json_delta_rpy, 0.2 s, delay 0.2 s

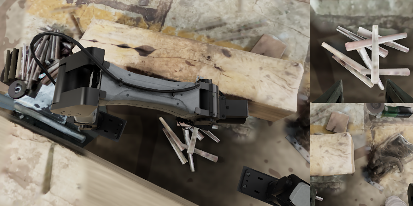R 276 -351 469, 51 0 -86, 1 -100 1, 98. L 124 -5 205, 9 4 -99, 5 -100 -4, 46. Camera -10 5 862, 20 18 -96, 36 -93 -10

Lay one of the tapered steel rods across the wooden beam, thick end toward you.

{"left": {"position": {"x": -0.2, "y": 0.9, "z": -8.8}, "rotation": {"roll": 0.3, "pitch": 0.1, "yaw": 0.0}, "grip": 0.46}}
